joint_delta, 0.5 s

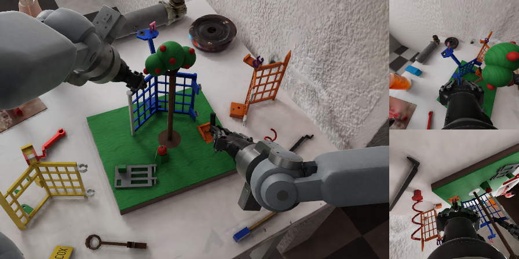R joints -25 50 -55 107 -95 -21 -65, 537 -130 69, 84 -2 -54, 23 92 32, 14. L joints 141 68 -70 -72 -104 19 20, 646 13 166, 30 -49 -82, -85 -53 1, 13. Camera 66 184 845, 51 -28 -81, -38 -92 8

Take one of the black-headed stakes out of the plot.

R486491521521490515490486 L504501503499500503501498
